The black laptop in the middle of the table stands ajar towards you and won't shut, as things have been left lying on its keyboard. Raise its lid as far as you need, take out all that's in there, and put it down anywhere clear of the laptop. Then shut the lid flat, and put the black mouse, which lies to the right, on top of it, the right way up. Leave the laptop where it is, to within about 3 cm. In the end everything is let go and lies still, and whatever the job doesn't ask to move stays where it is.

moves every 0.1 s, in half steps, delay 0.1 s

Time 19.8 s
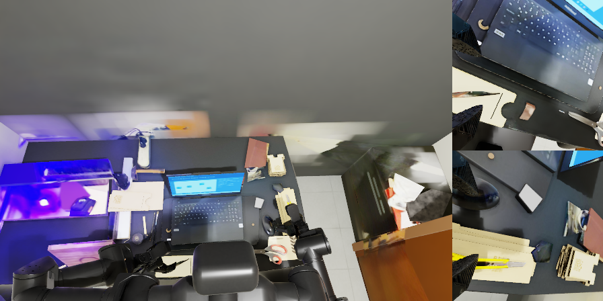C565 R567849321479586547591500541086e588765214 L440833277542588523548499413074e367708236

R436506459493478497500 L552422617512498485500
R456502474496484498500 L551424615512498485500
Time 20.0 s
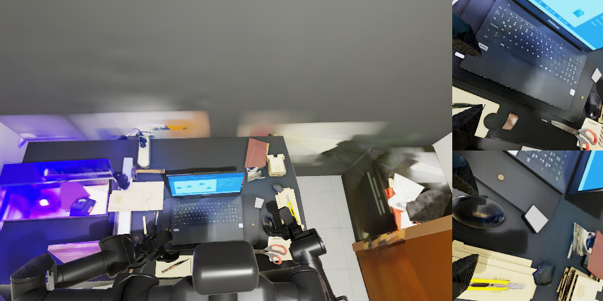C565 R560850316476587542587500549086e590764214 L444826288545585525550499413074e367709236

R469504480496488498500 L552420617512496485500
R486502493 L553418618512496485500
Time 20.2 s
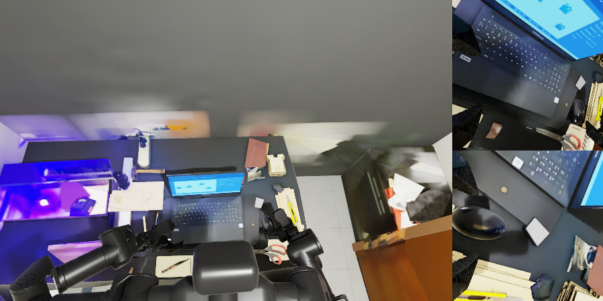C565 R556850313475588540585500553086e591764214 L448820299549583528551499414074e368716233

R494498502 L554414623513496484500e534606504
R501498504 L553416621514496485500
